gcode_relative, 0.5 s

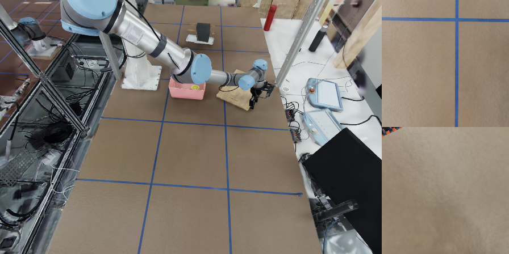R 794 -226 14, 15 -9 -99, -48 -88 0, 69. L 388 827 238, 2 -3 -100, 0 -100 3, 87. Camera 415 -1124 1006, -3 57 -82, 100 6 1

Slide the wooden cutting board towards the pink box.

T1 G91 G1 X-17.5 Y22.4 Z2.5 A0.0 B0.0 C0.0 S69.5
